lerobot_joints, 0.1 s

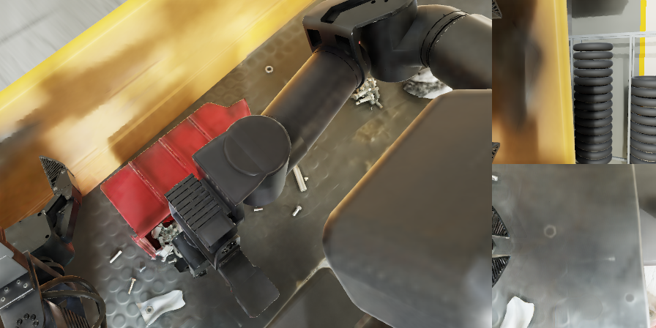R joints -71 -16 96 -115 27 12 83, 261 91 49, 2 9 -100, 4 100 9, 16. L joints 2 9 13 -157 22 75 -1, 485 225 270, 95 -16 -28, -16 -99 2, 103. Camera 117 129 789, 29 -27 -92, -67 -74 0
{"right_j1.pos": -70.9, "right_j2.pos": -16.5, "right_j3.pos": 96.5, "right_j4.pos": -114.7, "right_j5.pos": 26.9, "right_j6.pos": 12.0, "right_j7.pos": 83.5, "right_grip.pos": 15, "left_j1.pos": 1.5, "left_j2.pos": 9.3, "left_j3.pos": 12.9, "left_j4.pos": -156.9, "left_j5.pos": 22.3, "left_j6.pos": 75.0, "left_j7.pos": -1.3, "left_grip.pos": 100}

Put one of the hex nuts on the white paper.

{"right_j1.pos": -69.0, "right_j2.pos": -11.6, "right_j3.pos": 95.9, "right_j4.pos": -111.6, "right_j5.pos": 28.1, "right_j6.pos": 17.4, "right_j7.pos": 82.8, "right_grip.pos": 8, "left_j1.pos": 1.5, "left_j2.pos": 9.3, "left_j3.pos": 12.9, "left_j4.pos": -156.9, "left_j5.pos": 22.3, "left_j6.pos": 75.0, "left_j7.pos": -1.3, "left_grip.pos": 100}
